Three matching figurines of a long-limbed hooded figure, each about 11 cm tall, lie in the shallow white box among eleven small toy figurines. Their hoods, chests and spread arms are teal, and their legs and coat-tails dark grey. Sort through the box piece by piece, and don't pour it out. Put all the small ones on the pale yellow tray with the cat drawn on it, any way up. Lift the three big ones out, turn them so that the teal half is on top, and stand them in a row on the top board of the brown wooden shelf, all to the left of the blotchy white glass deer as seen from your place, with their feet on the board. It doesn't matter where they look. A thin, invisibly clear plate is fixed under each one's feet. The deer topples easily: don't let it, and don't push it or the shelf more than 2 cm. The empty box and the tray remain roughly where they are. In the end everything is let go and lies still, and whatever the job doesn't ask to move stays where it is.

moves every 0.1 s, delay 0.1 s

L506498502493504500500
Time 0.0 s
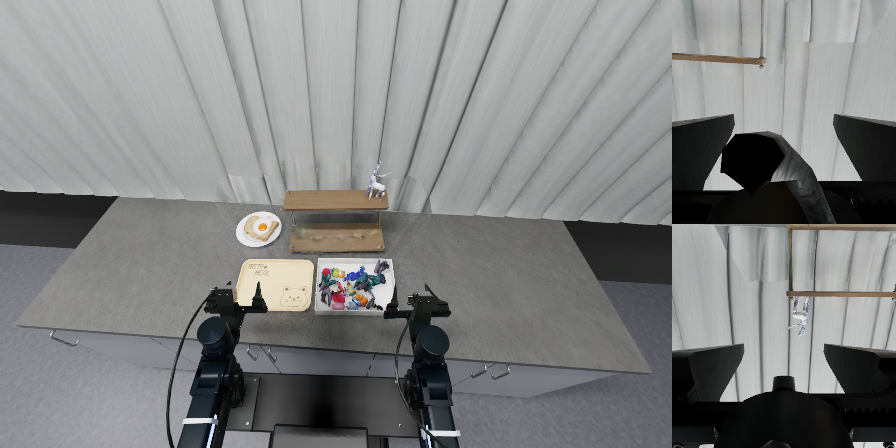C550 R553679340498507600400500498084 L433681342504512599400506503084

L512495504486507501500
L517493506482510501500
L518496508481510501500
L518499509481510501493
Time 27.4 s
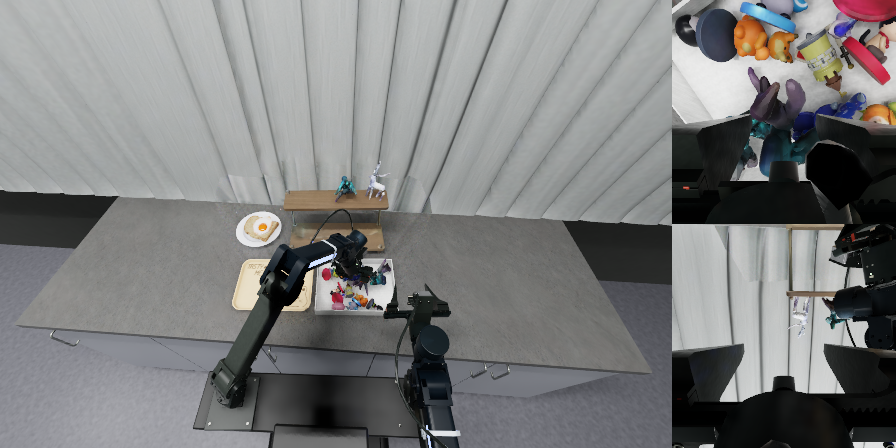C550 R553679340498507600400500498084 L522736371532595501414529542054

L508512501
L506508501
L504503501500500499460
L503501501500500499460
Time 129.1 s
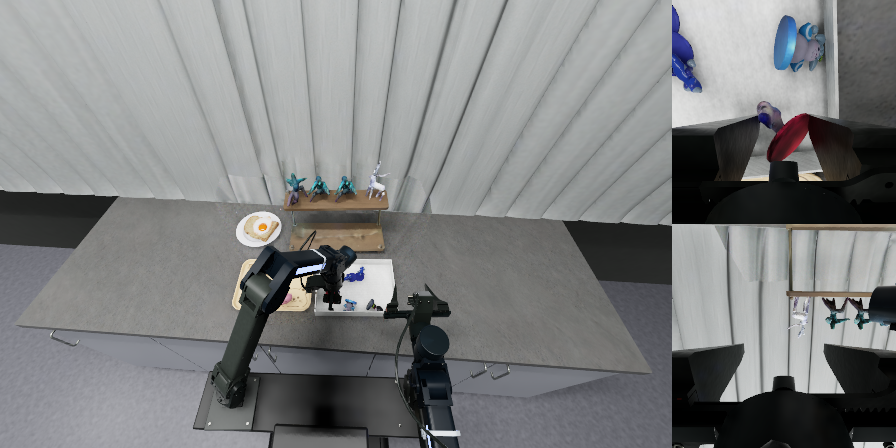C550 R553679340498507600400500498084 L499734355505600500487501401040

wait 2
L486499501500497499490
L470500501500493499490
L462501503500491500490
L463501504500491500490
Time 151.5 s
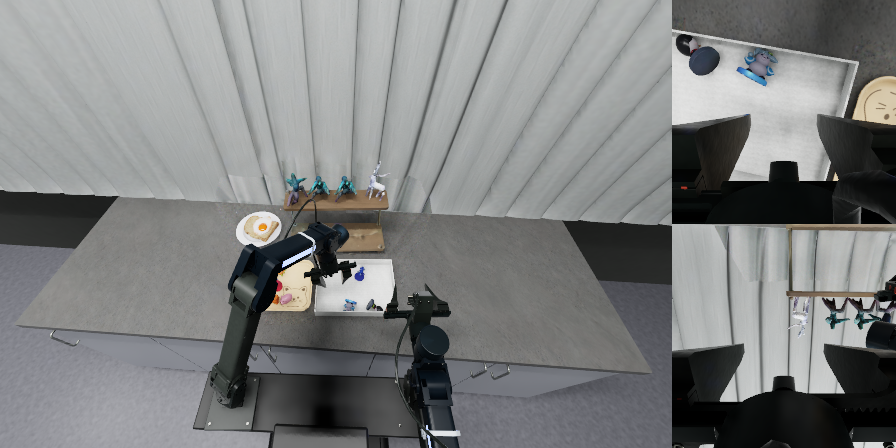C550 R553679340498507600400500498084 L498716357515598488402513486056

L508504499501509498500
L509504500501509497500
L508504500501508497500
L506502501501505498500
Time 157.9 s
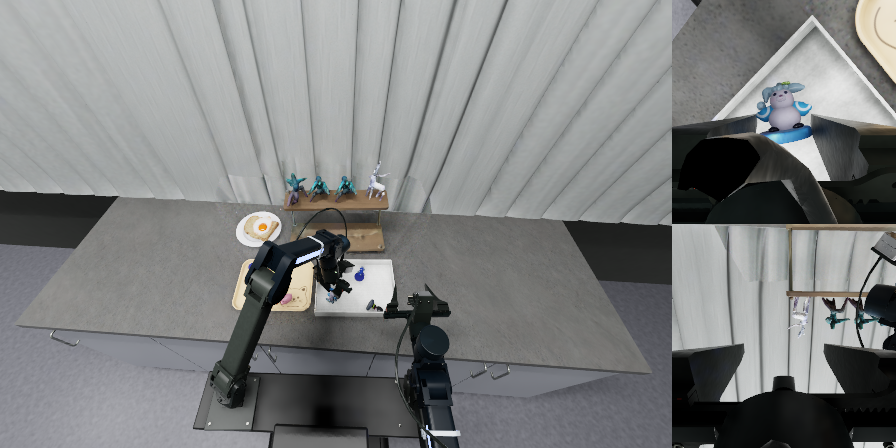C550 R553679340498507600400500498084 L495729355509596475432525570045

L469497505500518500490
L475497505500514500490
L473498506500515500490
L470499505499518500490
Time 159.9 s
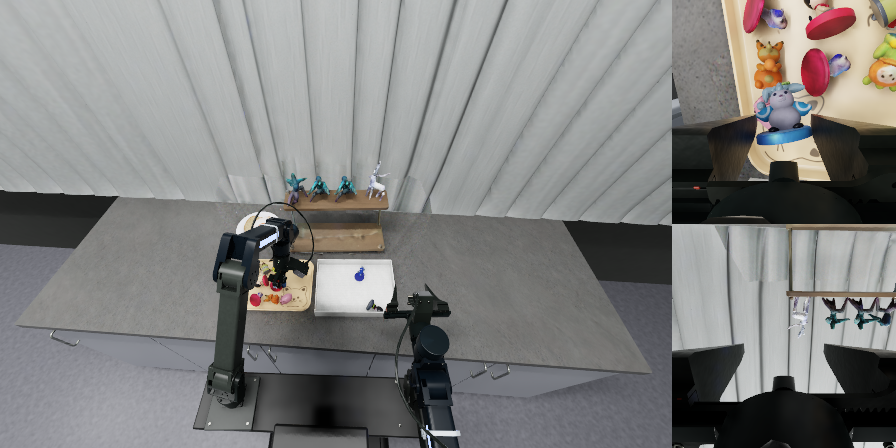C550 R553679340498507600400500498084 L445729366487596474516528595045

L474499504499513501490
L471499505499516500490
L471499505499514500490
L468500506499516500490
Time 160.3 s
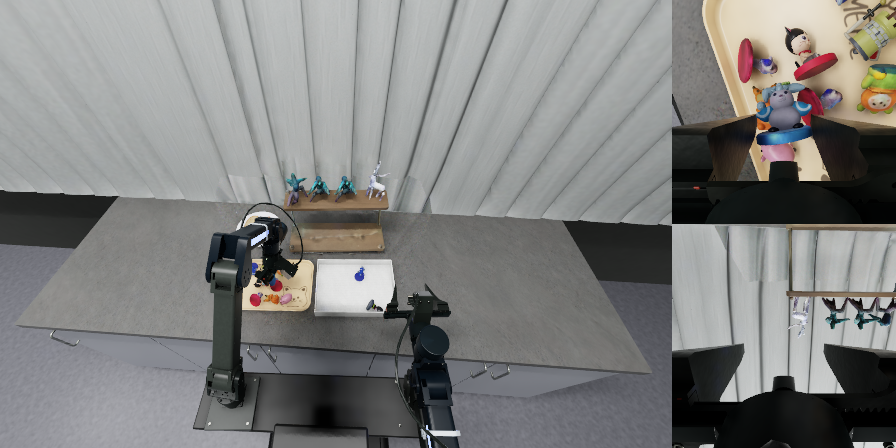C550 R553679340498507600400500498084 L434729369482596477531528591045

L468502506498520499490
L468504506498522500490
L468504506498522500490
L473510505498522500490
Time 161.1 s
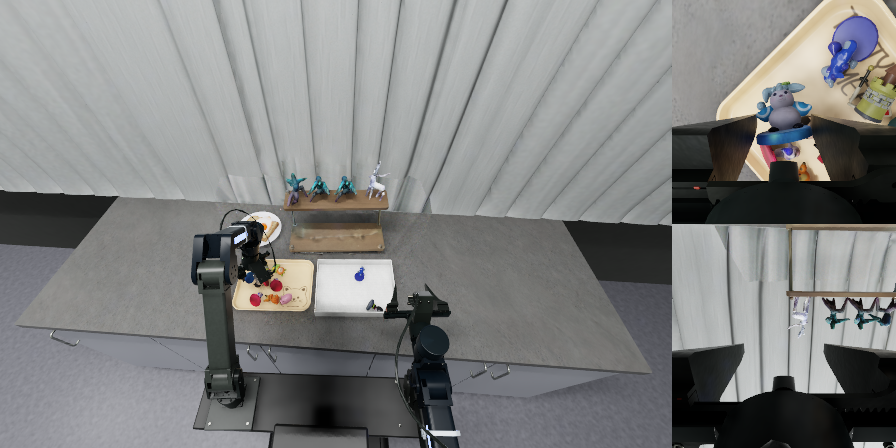C550 R553679340498507600400500498084 L416734374475596485566528570045

L497517497
L497514496
L497512497
L498511497
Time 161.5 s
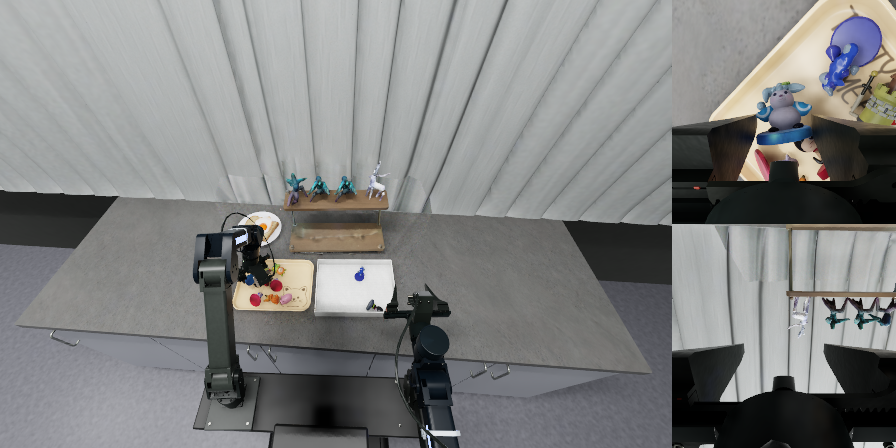C550 R553679340498507600400500498084 L415739374475596485567528569045

L498510496
L498509496
L498509496
L498507496
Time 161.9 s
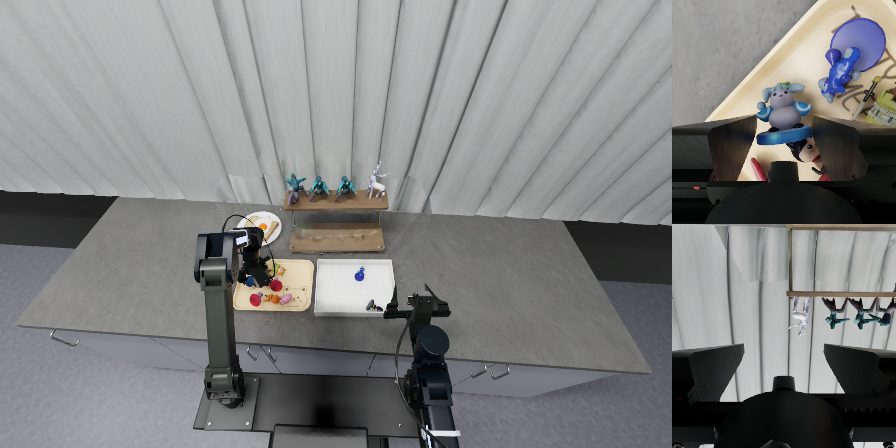C550 R553679340498507600400500498084 L415742374475596485567528569045

L499505496498500501514
L499503495499500501513
L499502496499500501511
L500501496
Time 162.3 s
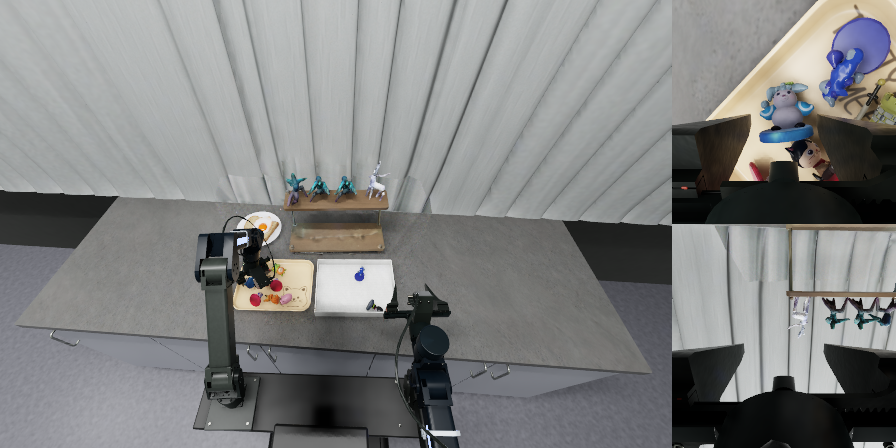C550 R553679340498507600400500498084 L414743374475596485567528569057

L500500497
L500500497
L500500497
L500500498
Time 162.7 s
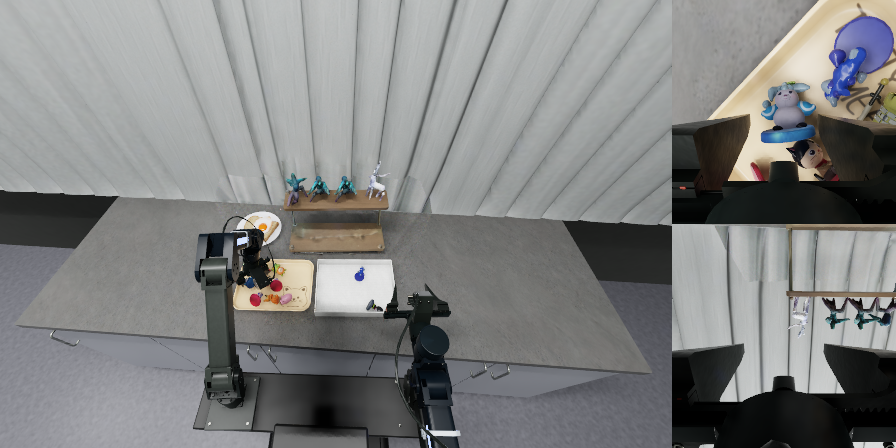C550 R553679340498507600400500498084 L414743373475595484567529569057

hold
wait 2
L505486501
L511471503
L520470505501494497500
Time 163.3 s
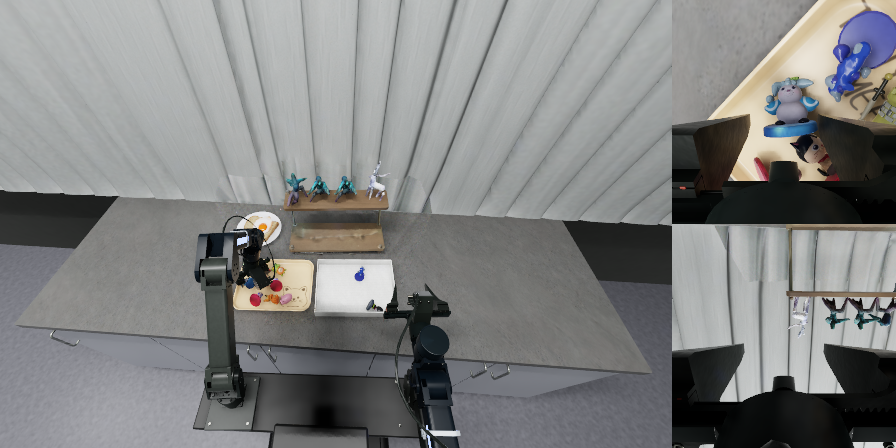C550 R553679340498507600400500498084 L416739373474595484567530568057

L525477504501488495500
L530490501501483493500
L533496501502480492500
L538500502502479491500
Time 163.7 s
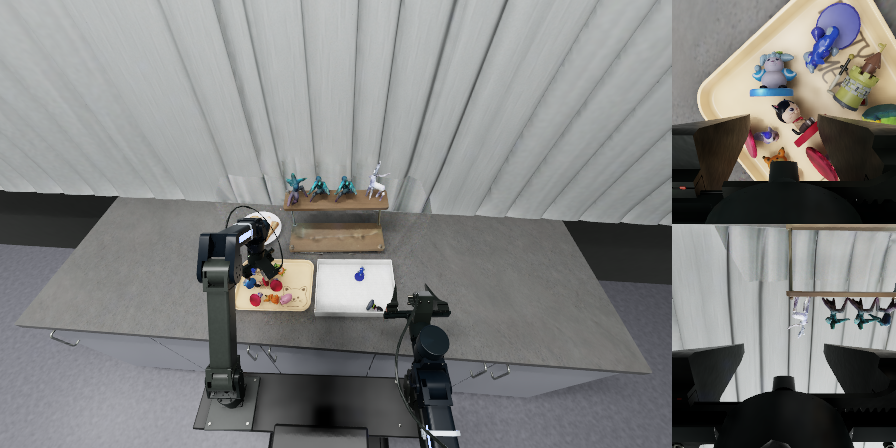C550 R553679340498507600400500498084 L425732375483597483555524580057

L540501502502479490500
L542501502501480491495
L542501503501481492495
L534501502501485493500
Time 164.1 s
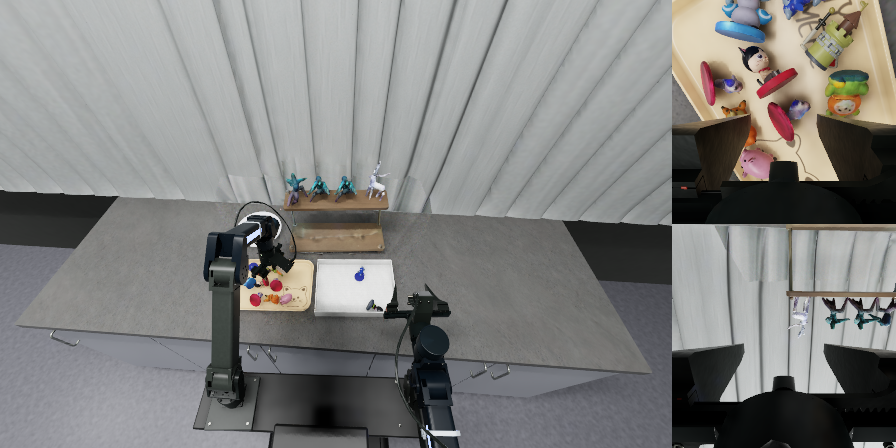C550 R553679340498507600400500498084 L440732377496598483536517592053

L533502502502484493500
L537502505502482492500
L530501505502486493500
L533500505502485492500
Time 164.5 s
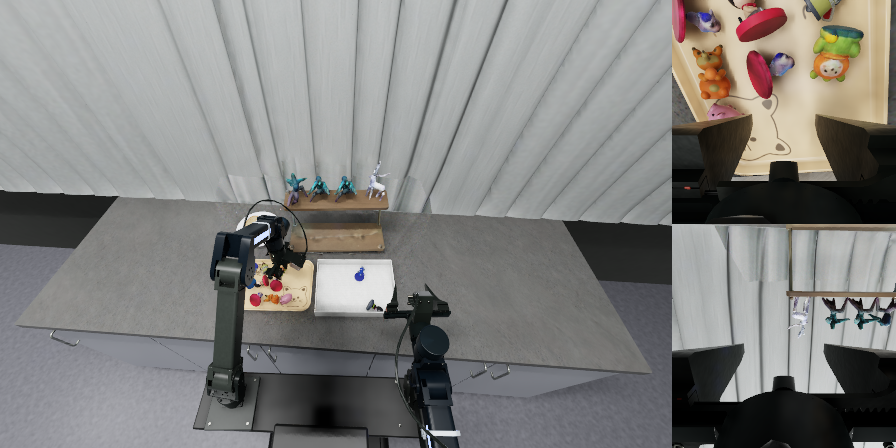C550 R553679340498507600400500498084 L452732377506599485521514597053

L536501506503482492500
L527501505502486493500
L531499505502486493495
L536498507503483492495
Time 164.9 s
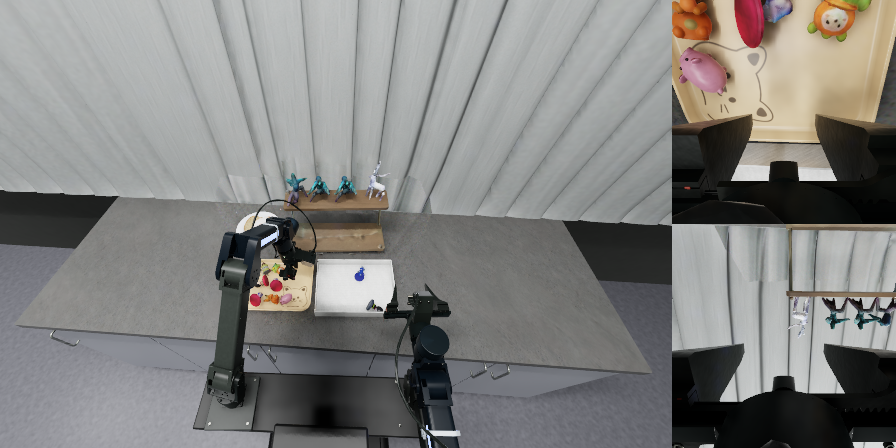C550 R553679340498507600400500498084 L461733378514598488503512599051

L529498506503487493500
L532497506503486492500
L535497508503483491500
L528497508503487493500
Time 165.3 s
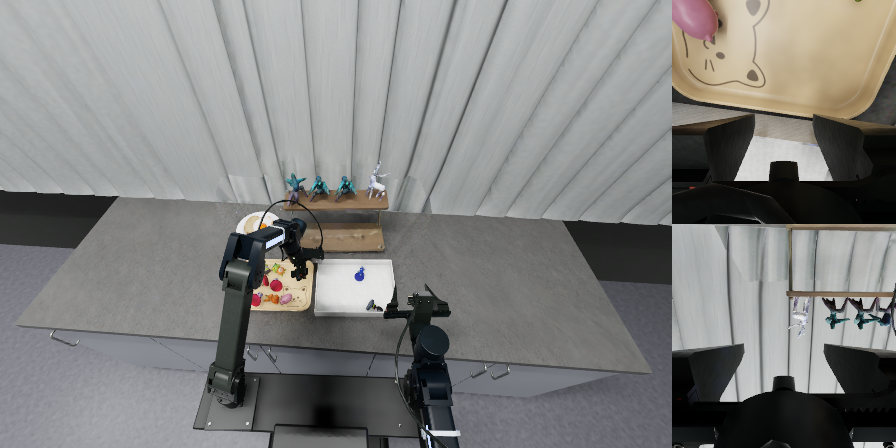C550 R553679340498507600400500498084 L472733379522597494485509598049

L532497507503486492500
L536497507503483491500
L529497508503487492500
L533496508504486492495
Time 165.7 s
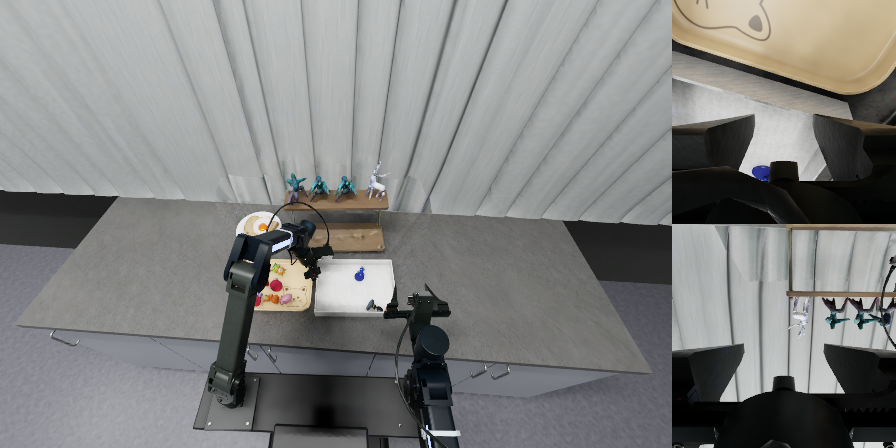C550 R553679340498507600400500498084 L483733380529596500470509595049

L536496509504483491495
L529496509504487492500
L531495509503486492500
L535496510503483491500
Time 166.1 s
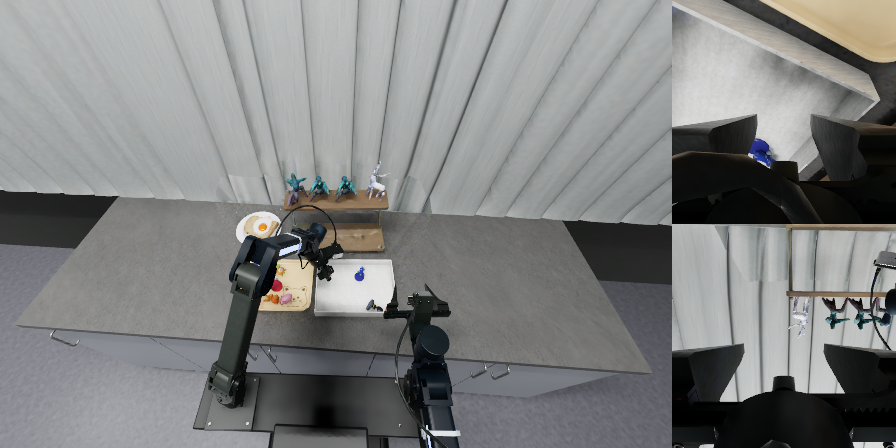C550 R553679340498507600400500498084 L493734381534594508454509588045

L528497509504487493500
L530499508504486493500
L533501509504482492500
L527500510503486493500
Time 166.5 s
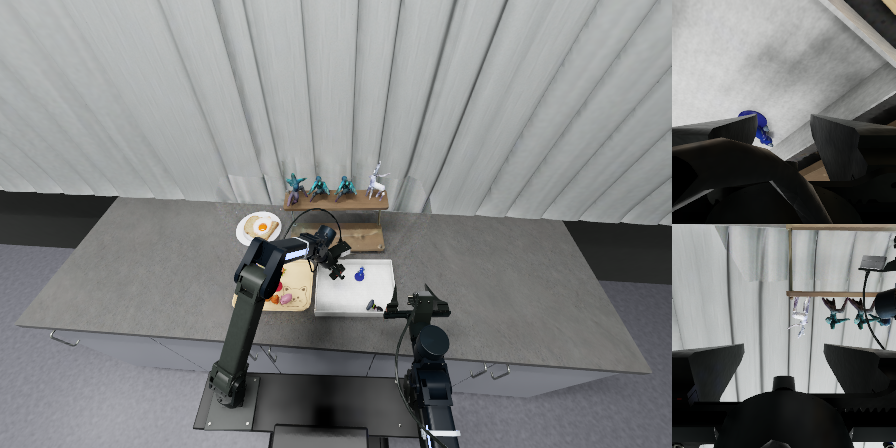C550 R553679340498507600400500498084 L504733383539590518439510578045

L527501508503488494494
L524502509503487494494
L525501510504487494500
L520499508503491494500
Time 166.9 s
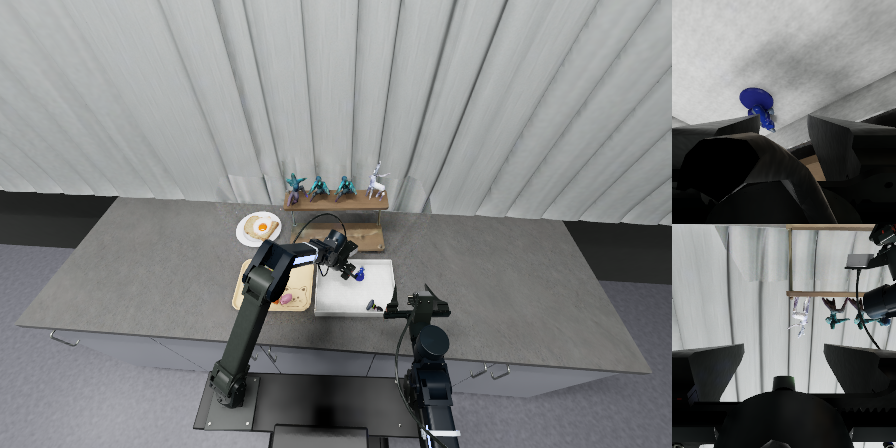C550 R553679340498507600400500498084 L513735383540588525429513569040

L516499509503492495500
L515500509503493496500
L514500509504493496500
L514499507503495496500
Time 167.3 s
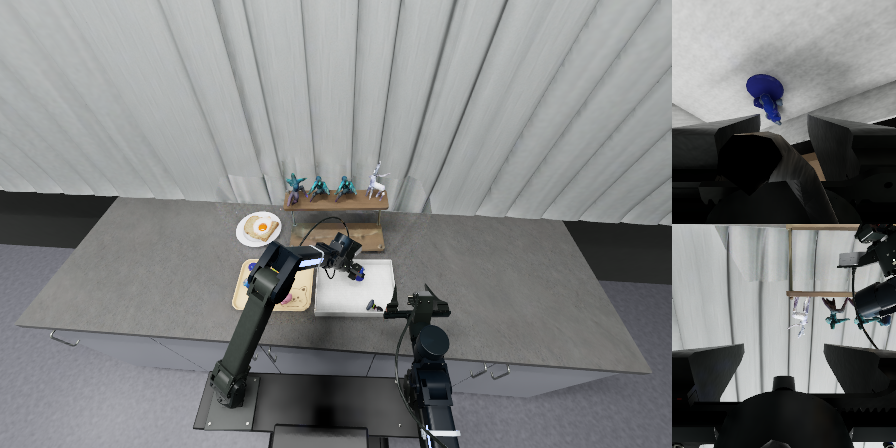C550 R553679340498507600400500498084 L517736384540587529424515563040

L513499507503495496500
L511499507503495497500
L512499507503495497500
L511498508503496496500
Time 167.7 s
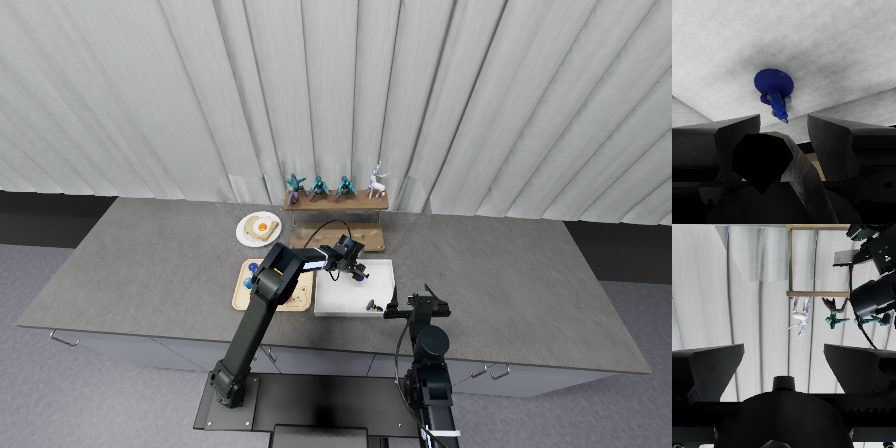C550 R553679340498507600400500498084 L520736384540586532421516559040

L508498507503497497500
L505497507503499498500
L505497506503500498500
L504498506503500498500
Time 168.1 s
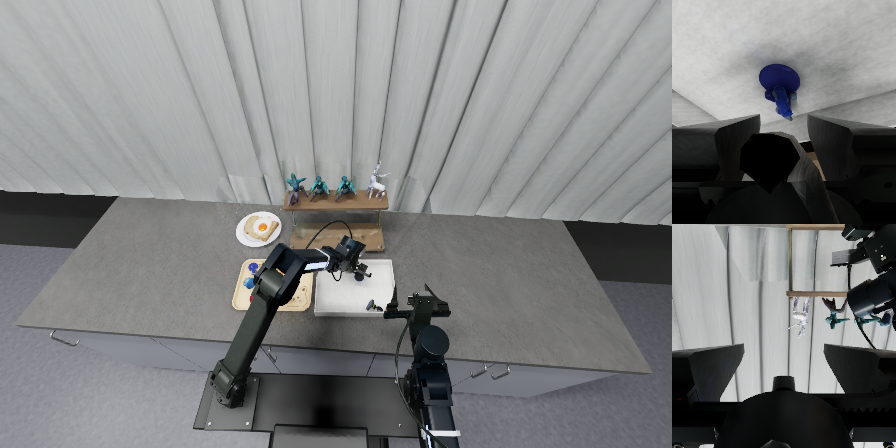C550 R553679340498507600400500498084 L521736384541585533420516557040

L504498506503499498500
L504498506
L503499504
L502499502
L501499501
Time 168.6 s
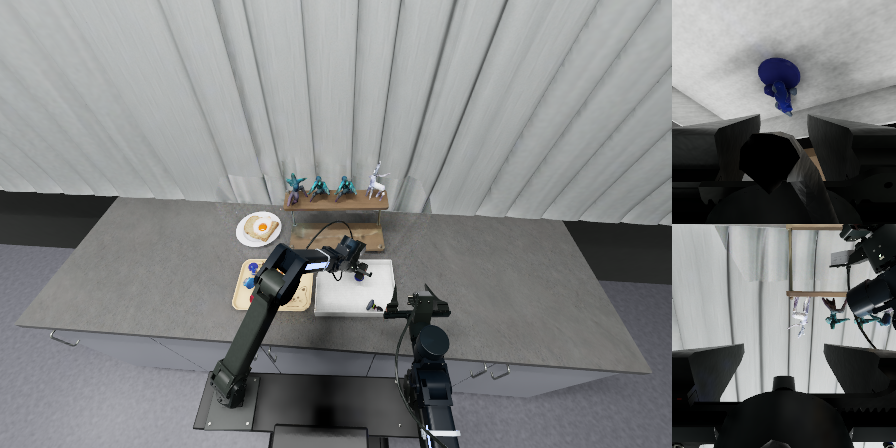C550 R553679340498507600400500498084 L522736386542584535420516557040

hold
hold
hold
hold
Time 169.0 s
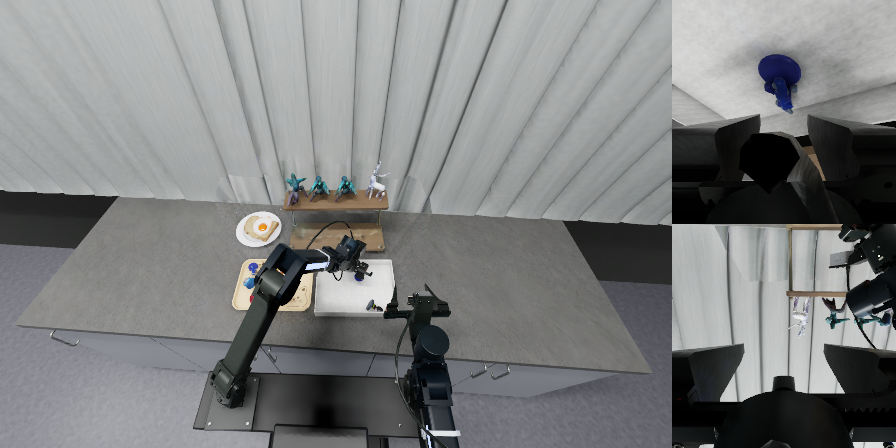C550 R553679340498507600400500498084 L522736386542584535420516557040

L505509503499497503500
L510519507499494506500
L509522505499496505500
L505519503499498502500
L503512505
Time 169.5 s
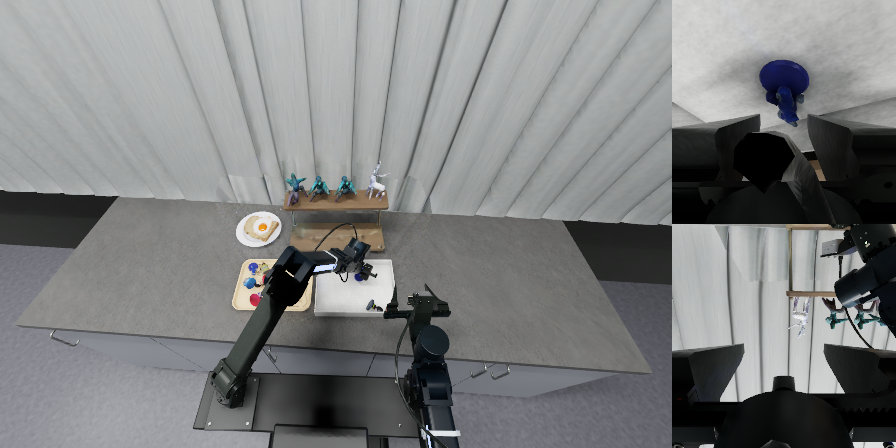C550 R553679340498507600400500498084 L526743387537586536417513554040

L503508506
L501504505500500500460
L500502502500500500460
L499500501500500500475
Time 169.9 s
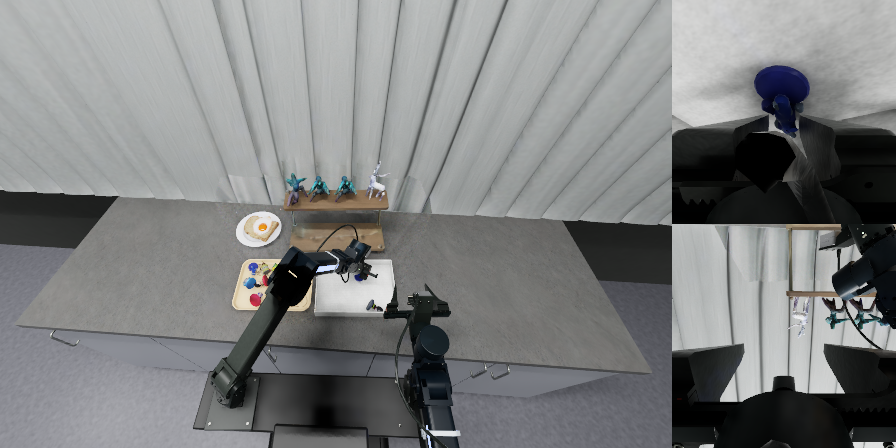C550 R553679340498507600400500498084 L526745389537586537416513553018

L499501500499500501482
L499501500499500501482
L499501500500500500482
L499493500
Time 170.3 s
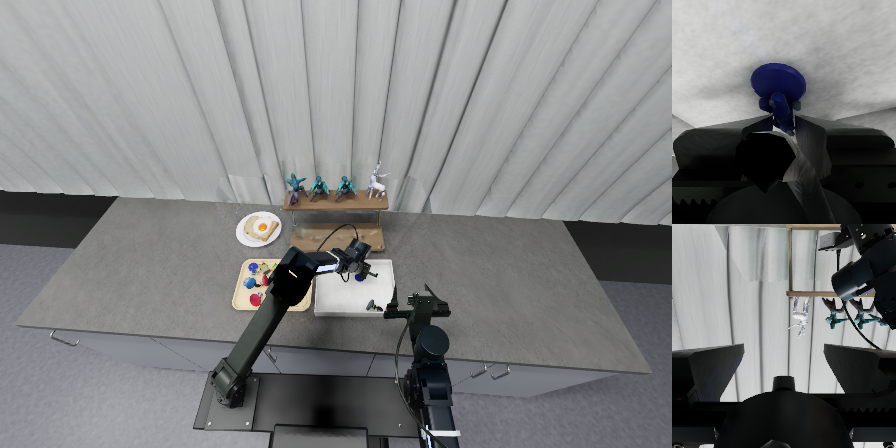C550 R553679340498507600400500498084 L526745389536586536416513553018

L499485500
L497477499
L497471500
L492467499
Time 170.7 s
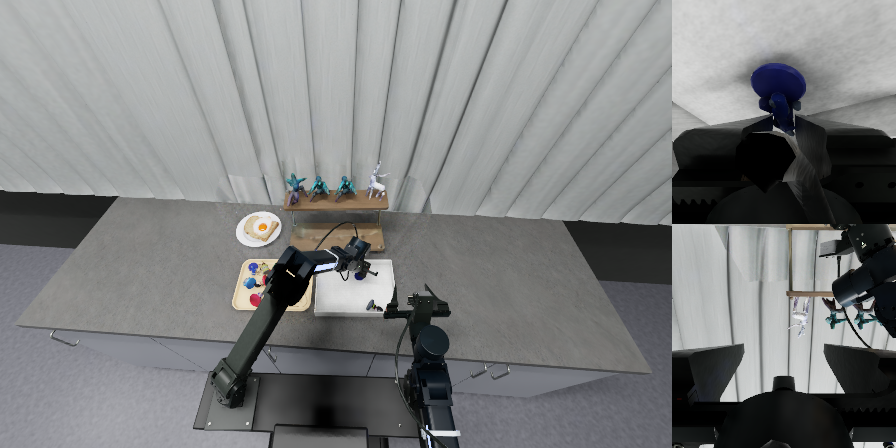C550 R553679340498507600400500498084 L526739389536586537416513553018

L487465497
L491476498
L497489499
L499499498
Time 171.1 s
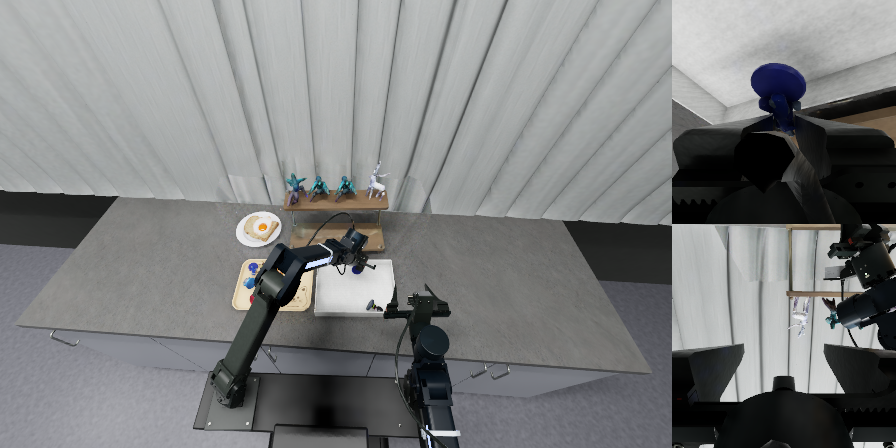C550 R553679340498507600400500498084 L522730389536585537416513552018

L501499498
L501498499
L501498499
L502498499
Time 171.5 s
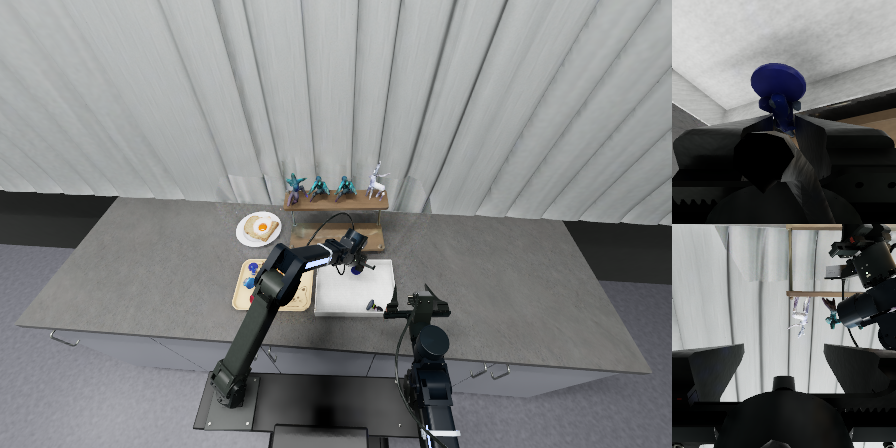C550 R553679340498507600400500498084 L522730389536586537416512552018

L501498499
L501498499
L501498500
hold
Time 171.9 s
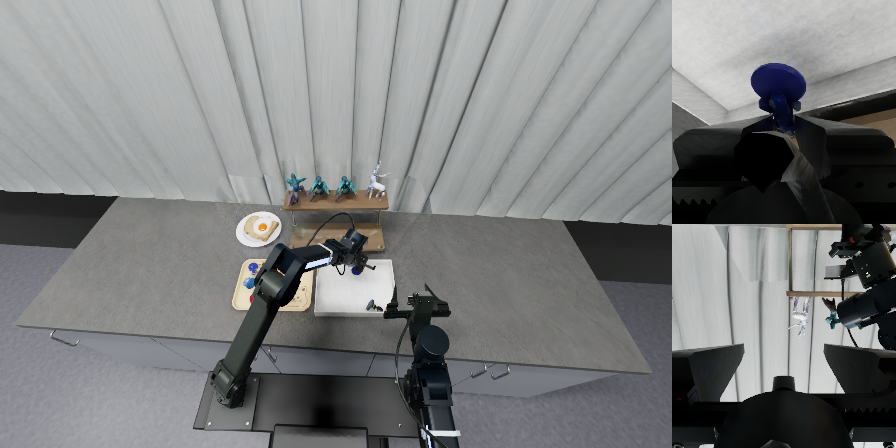C550 R553679340498507600400500498084 L522730388536586537416513553018

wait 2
L487497497500492500490
L474494494500484500490
L468492496500478500490
L467492498501477500490
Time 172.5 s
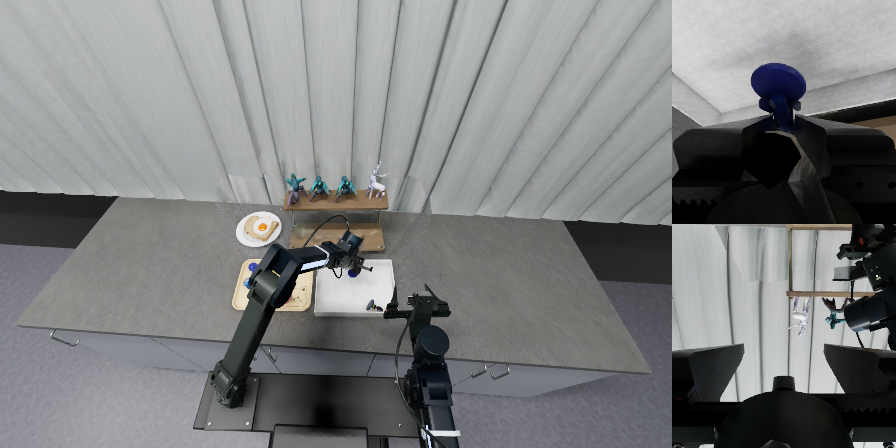C550 R553679340498507600400500498084 L515728385530586540410513541018

L465494497501476500490
L465495496501476500490
L465496496501476499490
L465496496501477499490
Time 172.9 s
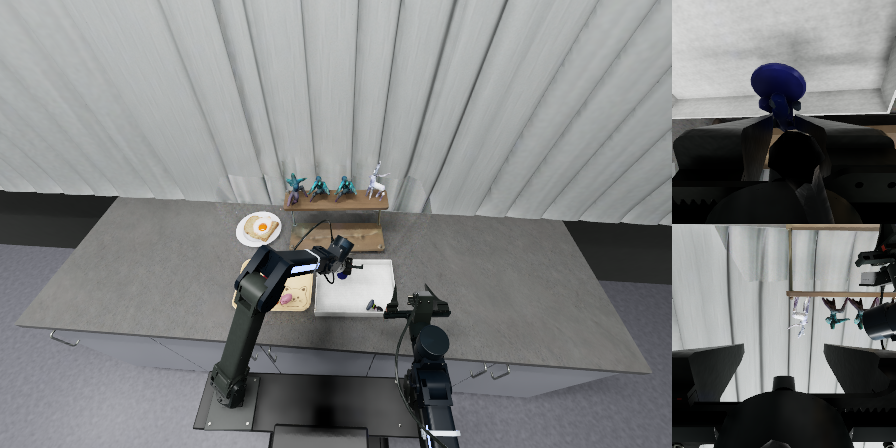C550 R553679340498507600400500498084 L503726381518587547402513514018

L464497496501477500490
L464498496502476500490
L463499495502476500490
L463499495501476500490
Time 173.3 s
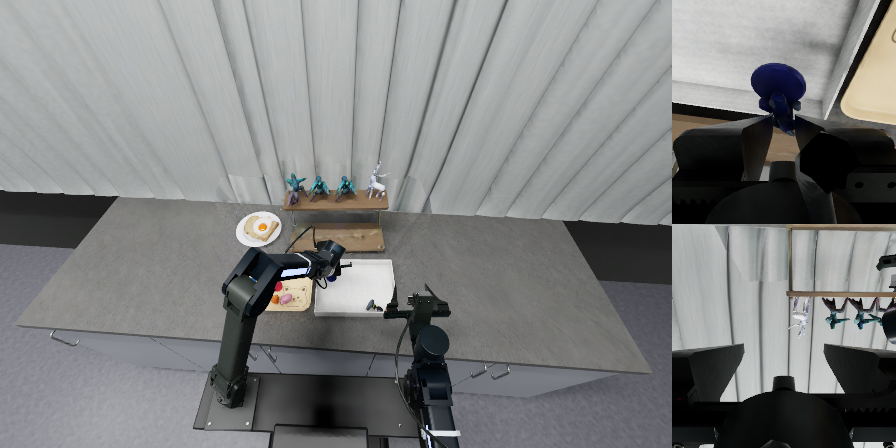C550 R553679340498507600400500498084 L490726378505586550402513487018

L463498495501476500490
L462499493501476501490
L461500492501476502490
L461500492501476501490
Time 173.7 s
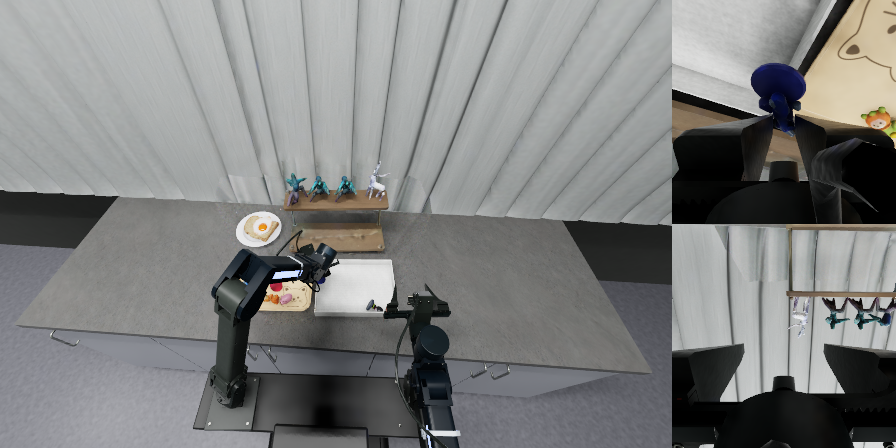C550 R553679340498507600400500498084 L478725375491586550409514460018

L461500492501477501490
L461499491501477501490
L461499491500476502490
L461499491500476502490
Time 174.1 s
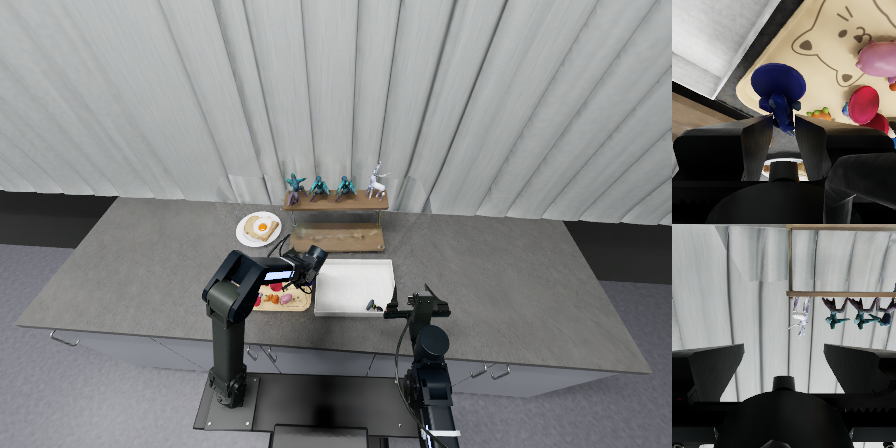C550 R553679340498507600400500498084 L465725372478587545424514437018

L460500490500477502490
L460499489501477502490
L461499489501477503490
L461499489500477503490
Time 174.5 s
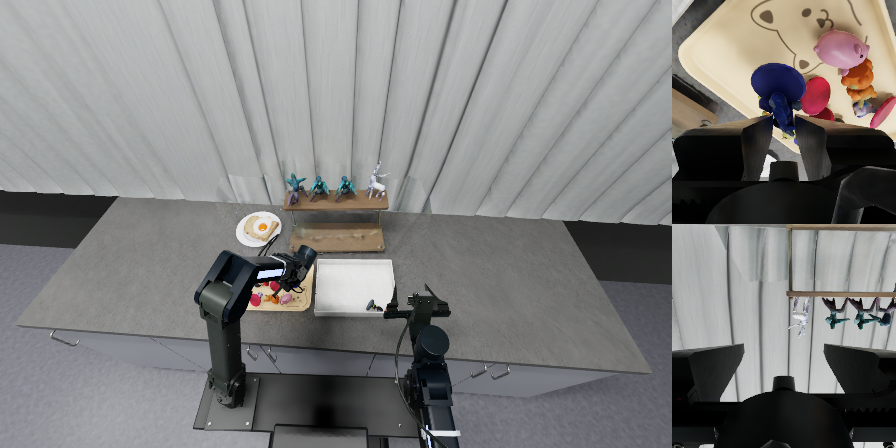C550 R553679340498507600400500498084 L452726368467587537445514418018

L460499489500477502490
L459498488500477502490
L458499487500477503490
L457500486500477503490
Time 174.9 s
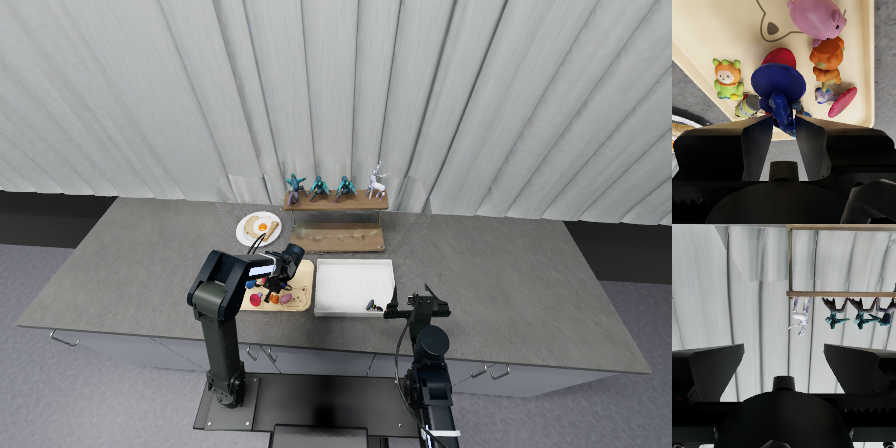C550 R553679340498507600400500498084 L439726365459587526470514406018

L459502486499478503490
L461503487499478503490
L464505488499478503490
L466506488499478503490
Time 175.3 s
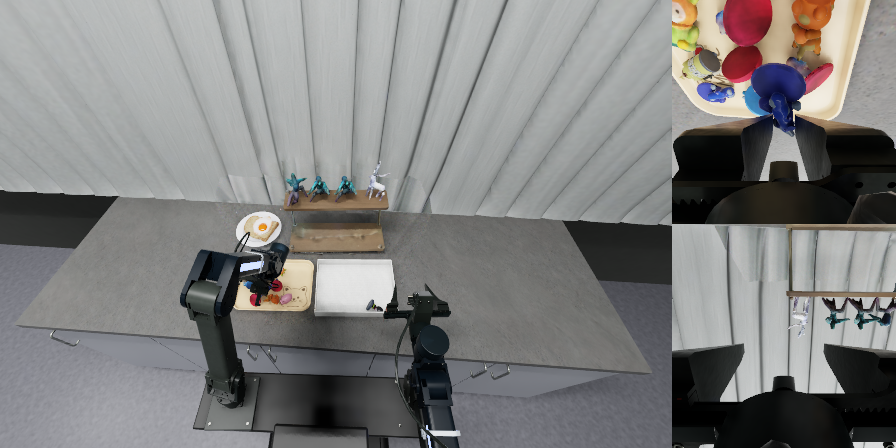C550 R553679340498507600400500498084 L425727361453587514497514401018

L468508488499478503490
L470510488499478503490
L473515488498479503490
L477517489498480503490
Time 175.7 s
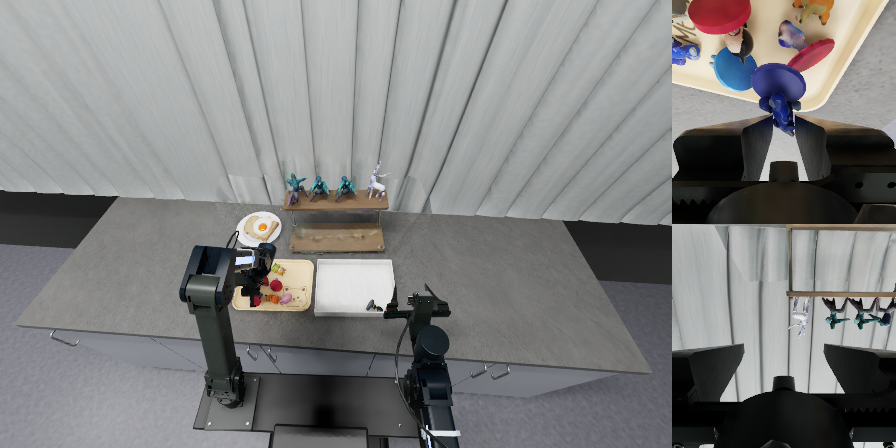C550 R553679340498507600400500498084 L415732358451587500524514404018

L485512491498487502490
L491512493499494502490
L494514495
L494515495
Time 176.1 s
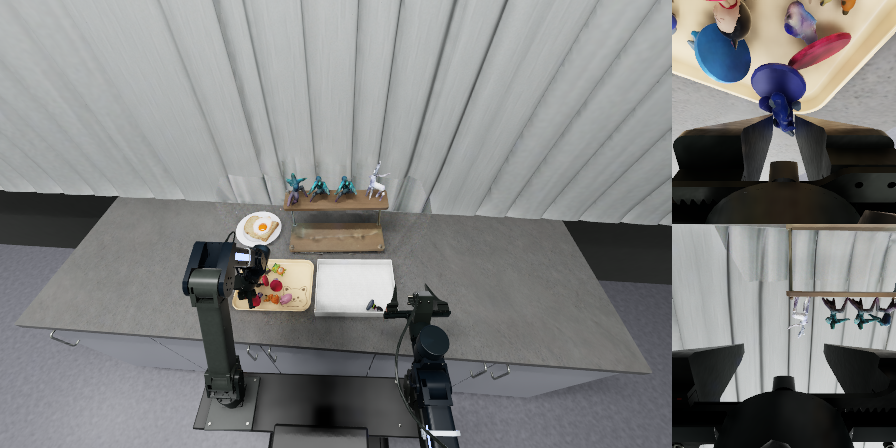C550 R553679340498507600400500498084 L412737356450587495535515407018

L494512495
L495510495
L496511493497500501490
L497510492496500500490
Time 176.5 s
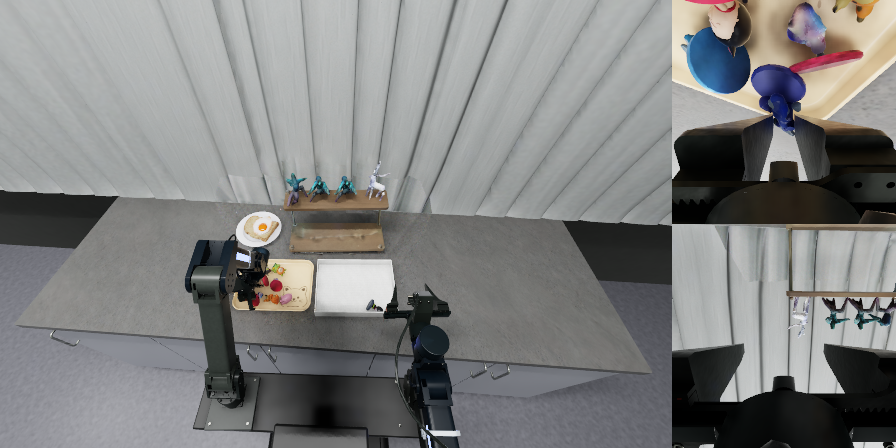C550 R553679340498507600400500498084 L410740357449586496536517408017

L498511491496500500490
L496509494497500501490
L496506494497500502490
L496503494497500502514
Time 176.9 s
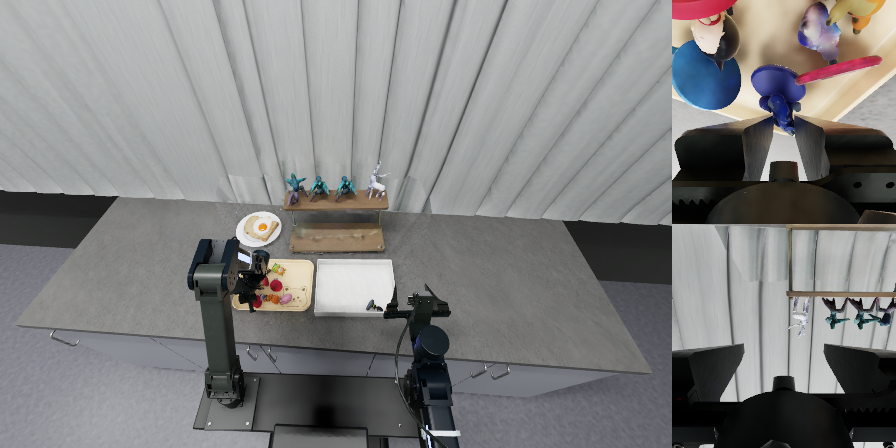C550 R553679340498507600400500498084 L410744356451587495535515408017

L497501495498500502514
L497500495498500502512
L497500494
L497500494497500502500
